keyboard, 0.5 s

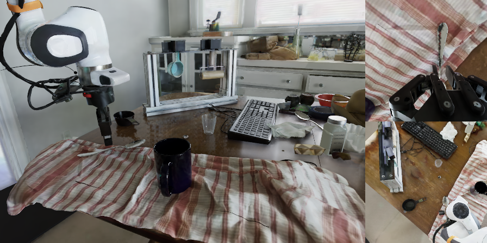R -229 285 594, 0 100 1, -33 -1 94, 21. Camera 337, -1 37 93, 100 3 0

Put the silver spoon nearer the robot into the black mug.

> d4 f12 w2
